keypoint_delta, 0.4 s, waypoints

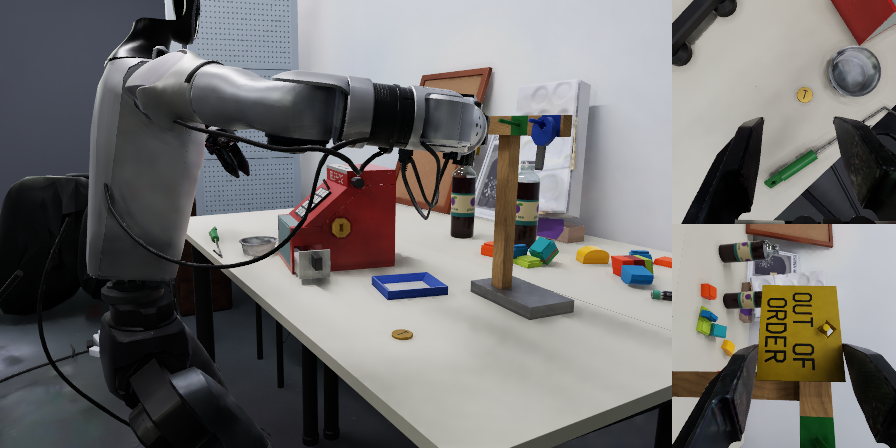R 186 18 750, 35 9 93, 11 -99 6, 58. L -206 107 1154, 54 82 -17, -27 -2 -96, 48. Camera 259, 0 19 98, 100 1 0

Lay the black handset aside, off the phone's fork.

R510503504505461502496540498 L500500500499500497502499505
